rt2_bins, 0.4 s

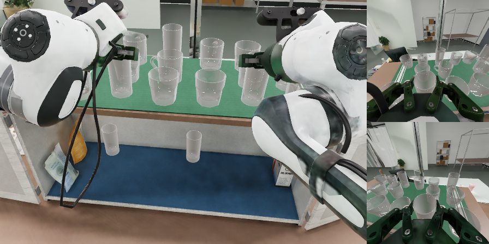R 486 -150 589, 88 15 -45, 16 -99 -1, 61. L 501 193 587, 87 -12 -47, -14 -99 0, 61. Camera -177 1 903, 79 3 -61, 6 -100 2

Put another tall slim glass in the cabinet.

0 89 142 132 127 128 127 195 89 115 133 128 127 131 193
